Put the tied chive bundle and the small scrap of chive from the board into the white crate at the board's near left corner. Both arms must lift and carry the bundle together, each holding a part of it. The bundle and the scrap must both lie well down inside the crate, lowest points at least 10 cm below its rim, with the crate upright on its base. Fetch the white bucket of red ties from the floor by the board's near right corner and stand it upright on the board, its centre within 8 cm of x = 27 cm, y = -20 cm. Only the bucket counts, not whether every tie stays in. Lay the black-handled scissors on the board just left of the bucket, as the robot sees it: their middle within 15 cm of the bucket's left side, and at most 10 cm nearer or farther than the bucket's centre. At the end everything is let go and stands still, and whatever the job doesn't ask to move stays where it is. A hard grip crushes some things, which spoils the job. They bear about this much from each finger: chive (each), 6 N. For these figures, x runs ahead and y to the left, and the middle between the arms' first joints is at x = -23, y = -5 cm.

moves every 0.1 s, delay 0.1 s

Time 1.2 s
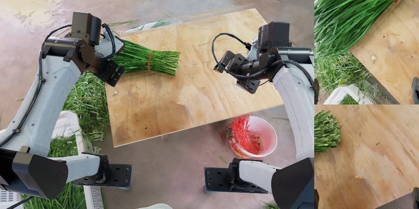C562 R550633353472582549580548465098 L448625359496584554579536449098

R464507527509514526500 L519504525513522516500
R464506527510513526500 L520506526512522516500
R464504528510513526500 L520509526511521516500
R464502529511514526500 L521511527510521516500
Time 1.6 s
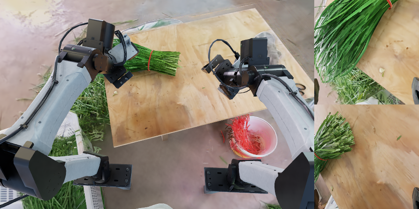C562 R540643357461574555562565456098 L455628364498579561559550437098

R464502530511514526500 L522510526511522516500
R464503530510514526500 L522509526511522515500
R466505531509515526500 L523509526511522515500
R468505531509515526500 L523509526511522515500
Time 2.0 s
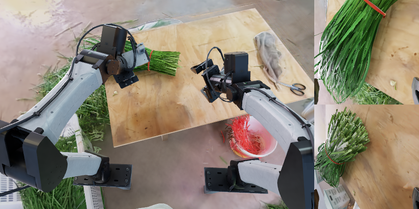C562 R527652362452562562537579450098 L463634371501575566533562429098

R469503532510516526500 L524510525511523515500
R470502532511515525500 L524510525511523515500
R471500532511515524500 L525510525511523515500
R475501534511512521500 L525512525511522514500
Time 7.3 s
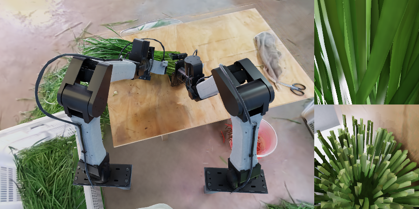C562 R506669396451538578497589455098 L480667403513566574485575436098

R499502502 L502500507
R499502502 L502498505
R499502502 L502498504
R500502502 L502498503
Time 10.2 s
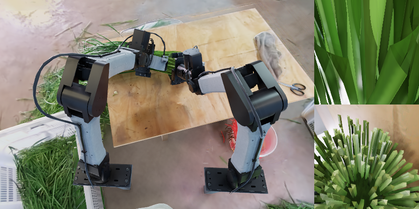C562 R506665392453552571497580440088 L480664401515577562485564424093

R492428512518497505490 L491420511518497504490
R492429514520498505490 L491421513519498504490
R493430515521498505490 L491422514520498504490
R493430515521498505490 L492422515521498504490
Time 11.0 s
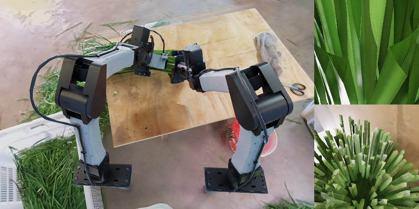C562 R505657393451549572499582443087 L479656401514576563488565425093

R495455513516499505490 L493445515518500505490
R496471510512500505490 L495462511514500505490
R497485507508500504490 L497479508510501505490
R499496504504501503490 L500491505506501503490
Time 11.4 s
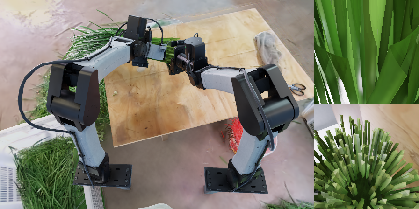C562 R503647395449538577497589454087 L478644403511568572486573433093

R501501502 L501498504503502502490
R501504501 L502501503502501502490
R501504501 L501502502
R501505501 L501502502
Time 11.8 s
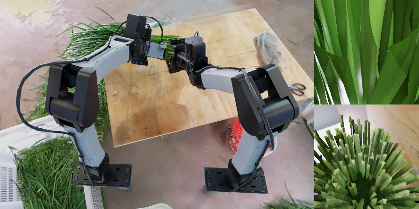C562 R503646396449538578497589455087 L478644403511567573486574434093

R501505500 L501503502
R500505500 L501503501
R499505500 L501504501
R499505499 L500504501
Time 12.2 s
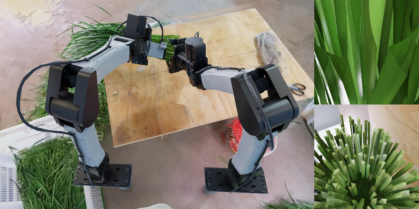C562 R503646396449536578495590456087 L478643404510567574485574435093

R500505499 L501504500
R501504499 L501504500
R500504499 L501504500
R500504499 L501504500
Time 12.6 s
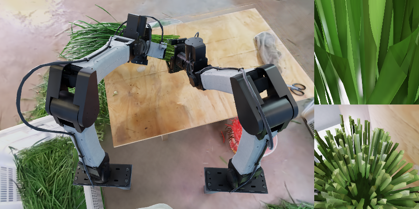C562 R503646396449536578495590456087 L478643404510567574484574435093

R492503495498496500490 L492503493499497500490
R485502492497492499490 L484503487498493500490
R476499488497488499490 L472501478498488499490
R467495485496484499490 L462496472497484500490
R460490483497482499490 L456491468498482500490
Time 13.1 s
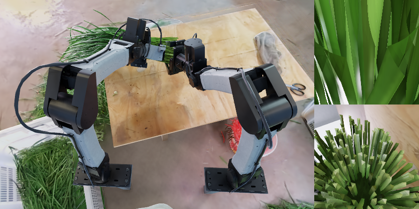C562 R500648394444538574499589453087 L474646400506568573490573433093

R458487484497481499490 L454488468498481500490
R457488484498481499490 L454489468498481499490
R457493482496481498490 L454494466497481499490
R458499480495481497490 L455500464495481498490
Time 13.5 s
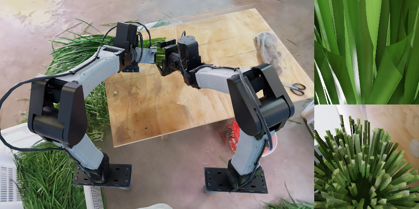C562 R488644390433537565506590456087 L461641392494566575501575434092

R458504478493481496490 L457506461494481497490
R459508476492482496490 L458510460493482497490
R459511475492482495490 L459511459493482496490
R459512474492483495490 L460513459492483496490
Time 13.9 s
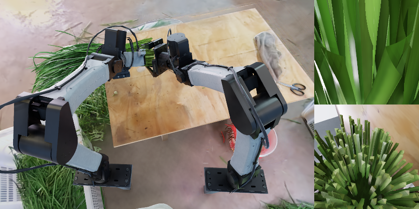C562 R474642385423538551516589458087 L448640382481566573514575436092

R460513474492483495490 L461513459492483496490
R461516473492483494490 L462515458492483496490
R461518472491483494490 L463518458492483495490
R462521471491484493490 L464521457492484494490
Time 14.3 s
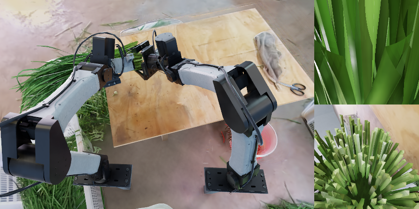C562 R464642380417538541523590462087 L438640374472566570524575439092

R463524470491484492490 L465523456492484494490
R464526469491485492490 L467525456491485493490
R465527469491486492490 L468526456491485493490
R466529469491486491490 L470527457491486493490
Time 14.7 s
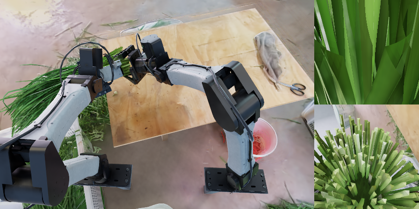C562 R451644373413540529530589466087 L426643363464566566534575443092

R467530469491487491490 L471529457492487492490
R469533468491487490490 L472531457492487492490
R470535468491488489490 L474533457492488491490
R472536469491489489490 L476534459492489490490
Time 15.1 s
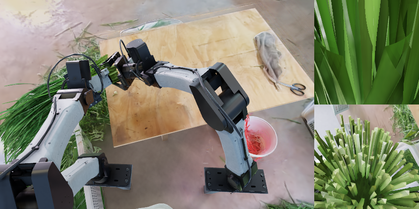C562 R438647366411541517536589471087 L415646352456566561543575449092

R474537470492490488490 L477535461493490490490
R475538470492491488490 L479535462493491490490
R475538471493492488490 L480535464494492490490
R476538471494492489490 L481534465495493490490
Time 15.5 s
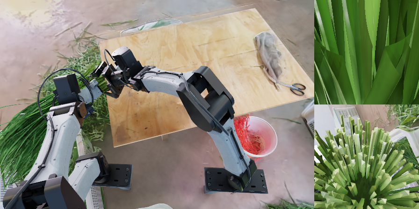C562 R427653357411545506542587475087 L406653341452568555551573454092

R477537471495493489490 L481534467496494490490
R478537472495493489490 L482534468497494490490
R479537474496493489490 L483534470498494490490
R479536475497494489490 L484534471499495490490
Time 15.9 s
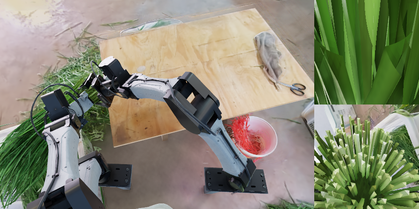C562 R417660348412547497547586479087 L398660330449570549557571458092

R480536475498494489490 L484533472500495490490
R481535475499495490490 L484533474502496491490
R481535476500495490490 L485532475503496491490
R481534478501496490490 L485531477504497491490
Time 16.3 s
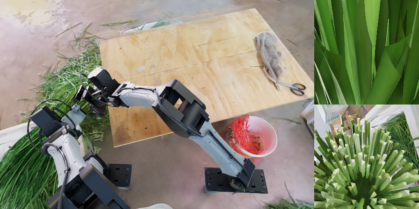C562 R408668338414550489551584482087 L390669318447572545563569463092

R481534479502497491490 L484531479505497491490
R482534480503497491490 L485531481506499492490
R483534480503497492490 L485531482507499493490
R482532480504497492490 L485529483509499494490
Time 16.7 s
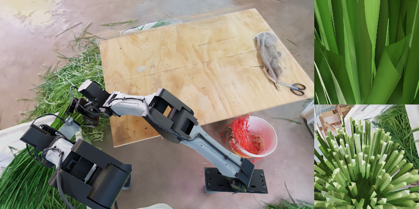C562 R400677329417554485556582486087 L384679308448575540568565467092

R482531480504497493490 L484528484510499495490
R482530480505497494490 L484526485511499496490
R483530481505497495490 L484526486512499496490
R484530480505496495490 L485526486513499497490
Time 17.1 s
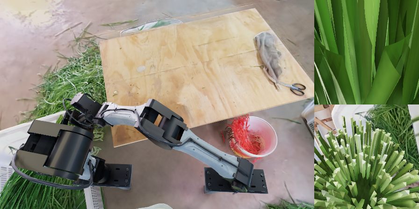C562 R394686321419557483559580489086 L378689299449577538572563471092

R483530480506496495490 L484526486514500498490
R484528482506497496514 L484523488514500498490
R484525484507497496512 L484520491515500499490
R501511490506497496511 L484510499514498500490
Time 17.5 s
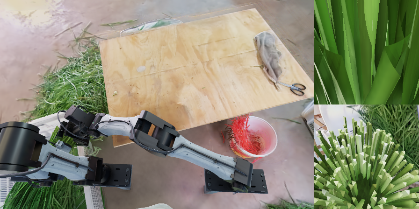C562 R386694313420557482558581494097 L373699290450579536577559477092

R519505495503498494500 L482501507513498503490
R531494499502499493500 L478496512511496506490
R535482500501499492500 L468493514512493508490
R532468502501499492500 L461496515513488510490
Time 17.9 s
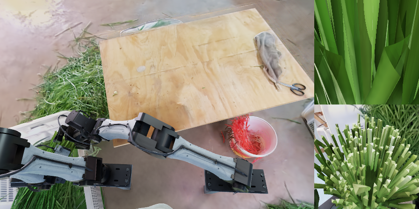C562 R390694312419556483558582496098 L372704289453581534580556477092

R531461501501499493500 L458500512513483511490
R531466499500498491500 L460502509513481511490
R537476498500498487500 L462504507513478509490
R543490498501497483500 L462504506513477509490
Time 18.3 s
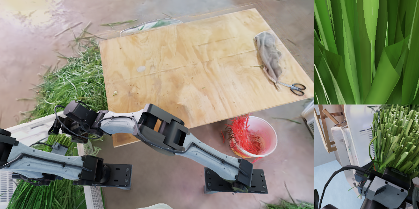C562 R392671314414549487549587500098 L365709292448580529579558482092

R550504498500497479500 L461504506513476510490
R557514502504497475500 L457506504512474511490
R561519506508497472500 L453509501510471511490
R565523509512497470500 L451511497508469510490
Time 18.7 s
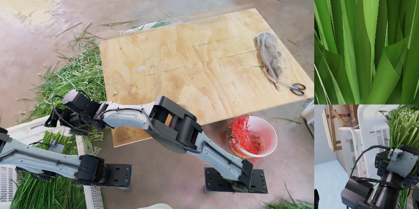C562 R399659318414551490550586508098 L356716294442579520579560493092

R568525510514496469500 L451513492507467509490
R570528510515496469500 L453514485505466507490
R572530510515496468500 L457517479503465504490
R572530510515496468500 L462520471501466500490
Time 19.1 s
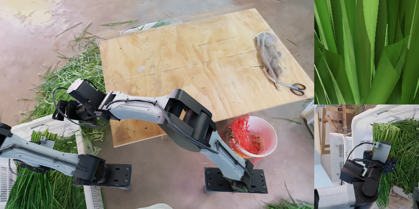C562 R410653325419558502557578525098 L340720295433574507574566507092

R573528509515496468500 L468524465499467496490
R573527509515496468500 L475526459498469492490
R574526508515496468500 L480528455497470488490
R574525508515496468500 L492539457498474489490
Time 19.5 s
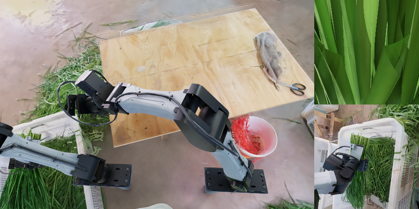C562 R421648333424564516564565541098 L325723293433574495572567518092

R575526508514496468500 L502549458498477491490
R575526508514496468500 L513560463499480493490
R575526507513496468500 L518564466500483494490
R575527505512497468500 L516560470501484497490
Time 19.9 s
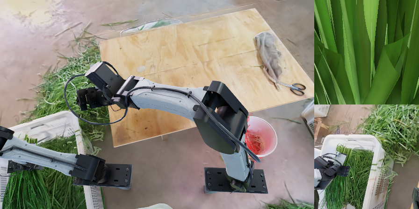C562 R433642340431565530569548554098 L322737289438577488574563522092

R574527504511498468500 L510553473501484500490
R575528503508499469500 L502544475502484504490
R575529502507501470500 L498538476503484507490
R576531501504503471500 L498530477504484508490
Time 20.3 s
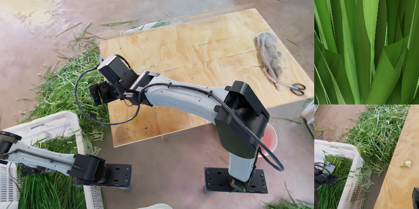C562 R446637347438564544574531560098 L325753288439578488575562523092

R576532500502504472500 L501526476504484507490
R560534495498503475500 L506519475504484504490
R557535493496504476500 L509518475504484504490
R554537490495504477500 L510519475505485504490
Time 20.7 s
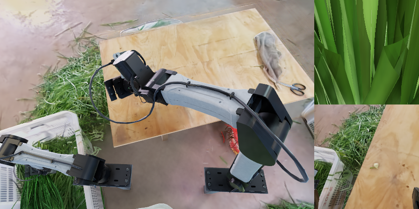C562 R458634352445563554579520558098 L323758288435575489571565525092

R556538488494505478500 L509519475505485505490
R549536488493504479500 L509516476505485503490
R544533488492504481500 L509514476505485503490
R541535487491503481500 L507512476505486503490
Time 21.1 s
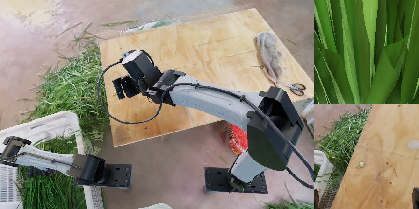C562 R465634353449563559583515554098 L324762288434574489570567527092

R543538486490503481500 L506511476505486504490
R542539485490503481500 L506510477505486504490
R540538484490503481500 L507510477505487503490
R538537484490503482500 L508511477505487503490
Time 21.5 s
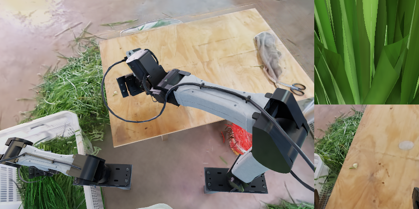C562 R469634355452562562585514551098 L323764288432572489567568528092

R538537484489503482500 L509511477505487503490
R539538484489503482500 L509511477505487503490
R535538483489502482500 L509510477505487502490
R532539481488501482500 L508508477505487502490
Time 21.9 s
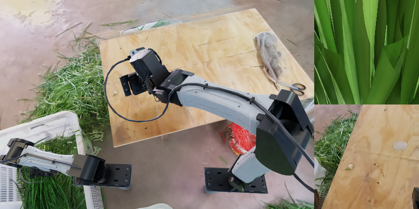C562 R472633356454562564586513549098 L323765288431571489567569529092

R530539481488500482500 L508506477505487502490
R529539481488500482500 L507506478504488502490
R529539481488500482500 L508506478504488502490
R529539481488500482500 L508506478504488502490
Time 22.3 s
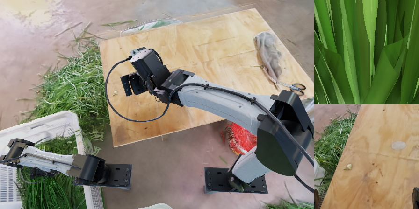C562 R472634356454562564586513549098 L323765288430571489566569530092

R528537481488500483500 L508506480504489501490
R525532482489500484500 L508506484503491500490
R521527484490500487500 L506503491502493500490
R517522486491500489500 L503500498501497501490
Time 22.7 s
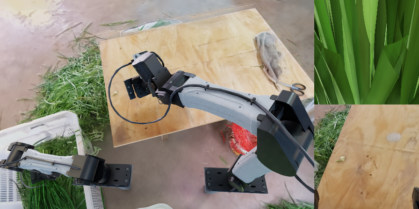C562 R475638354459567562587508549098 L325767282432571485562568538092

R514519487492500491500 L500497502
R512516489493500492500 L498496503
R509512492495500494500 L498496503
R507508494496500496500 L498497502
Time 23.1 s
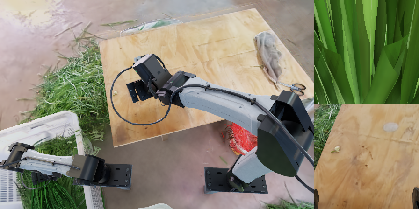C562 R478642352463572558587505549098 L326767281432571484562568540092

R504505496498500498500 L498497501
R502502498 L497497502
L497497502
L497497501
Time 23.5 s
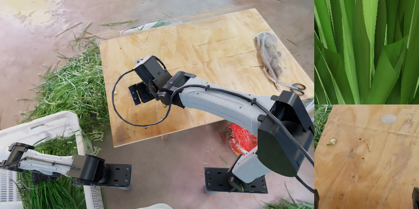C562 R479643351465575557587504548098 L326767281432571484562568540092

L497497501
L497497501
L497497501
L497497501
L497497501
L497497500
L497497500
R510500502499505501489 L497497500500500501514
R522501503498510501489 L497497500500500501506
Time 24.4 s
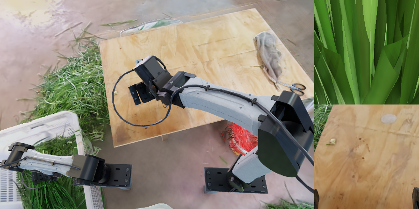C562 R480643351465575557587504548093 L326767282432571484562568539092

R535502505497516502494 L501494501500500501506
R543503506496519502500 L509496504508498498500
R546506505495521502500 L516497504511497496500
R547508504494522501500 L520500506512497495500
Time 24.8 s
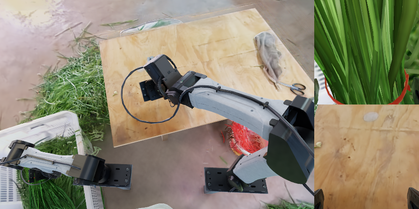C562 R492643353473575561594507533087 L325761281427565478560575528099

R547509502494522501500 L521503508514497495500
R547509502494522501500 L523505508515497495500
R548509502494522501500 L526503509515497494500
R548508502494522501500 L530501511516497493500
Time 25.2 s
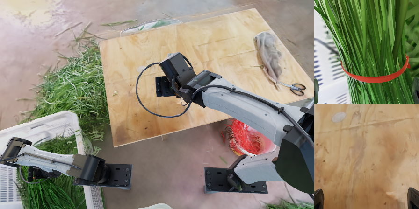C562 R507644356484577562599510512087 L327754281425562476557578526098

R546509501494521501500 L535496514516499490500
R544509500494521501500 L544499520516504485500
R533508498494516501500 L554523521517506478500
R519507497495510500500 L557547522516508474500
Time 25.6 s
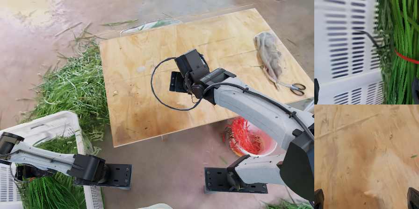C562 R522645357496579561599513490087 L323732280418549471542586527098

R509506496496505499500 L555563521516507472500
R504505496497503499500 L555569518516507471500
R503505497498502499500 L554569518517507471500
R503504497 L554569518517507471500
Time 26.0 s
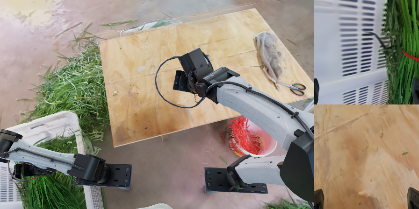C562 R523646357496580560598513488087 L324732280418549471542587526098

R503504497 L554569518517507471500
R503503498 L553568518517507472500
R502503498 L550565517516506473500
R501502499 L545558516514506475500
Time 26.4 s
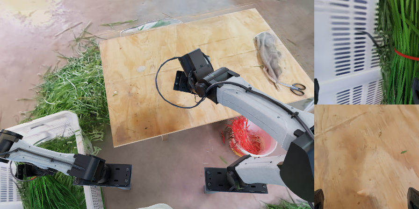C562 R523646357498580560598513487087 L328737281421555474548583529098

R510503500498504500500 L540531519511508478500
R518503502498508500500 L533503522509510481500
R526503503497511501500 L525480524506512485500
R521503502498509501500 L509474523506510490500
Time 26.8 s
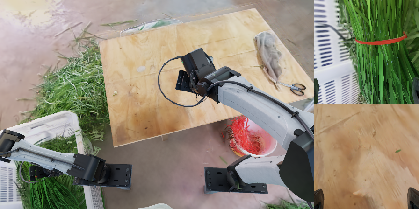C562 R528647357502581558597512480087 L341742282431569479563572529098

R521502501498509501500 L501468524506511493500
R521502501498509501500 L508468523504513491500
R526501501498511502500 L518467522502514488500
R520501501498509501500 L517477520502513488500
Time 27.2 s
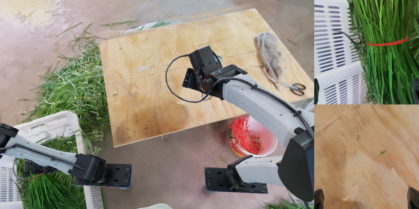C562 R536648358507583556594512469087 L341729286430569484565572524098

R520501501498509501500 L515477521502513488500
R521501501498509501500 L519475521502513487500
R526501503498511502500 L524469522501514486500
R520500503499509502500 L519476520502513487500
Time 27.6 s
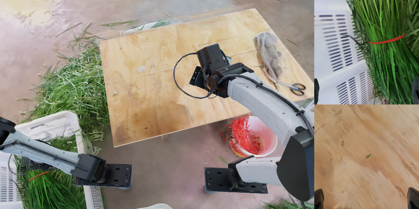C562 R544649358513584553590512459087 L343718290431571487569570517098

R519500503499508502500 L522479521501513487500
R519501503498509502500 L529482521500513484500
R524501504498511502500 L535477523499515483500
R518501504498508502500 L528481521501513485500
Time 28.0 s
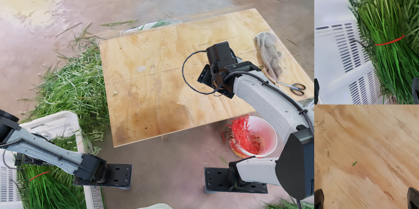C562 R552650358518585550585512449087 L346707295433573492573568508098

R517501505498508502500 L530482520500512485500
R519501507498509502500 L537486521499513482500
R523500508498510502500 L542482525498514481500
R517498508499508502500 L536486520499512483500
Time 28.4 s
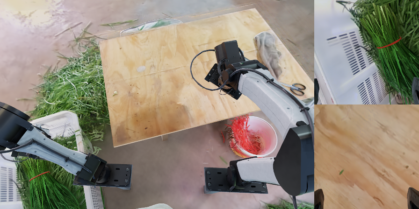C562 R559651358523586545579511439087 L349697302435576496576565499098

R516498508499508502500 L538488519499511483500
R518498508498509503500 L540489520497512482500
R523499508498511503500 L542481525497513482500
R518499507498508502500 L533482522499511485500
